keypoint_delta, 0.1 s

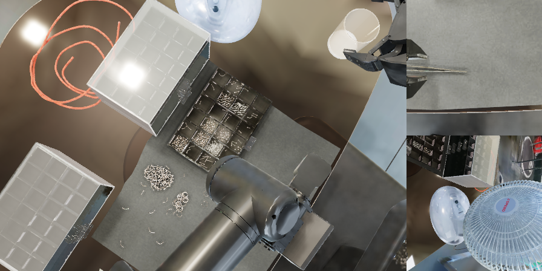R 252 742 314, -74 56 37, 42 -4 91, 105. L 124 930 -22, 1 100 0, 79 0 -61, 21. Camera 976, 0 99 16, 100 0 0

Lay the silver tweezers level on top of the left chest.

R500500500500500500500500500 L503502500497500502505500498
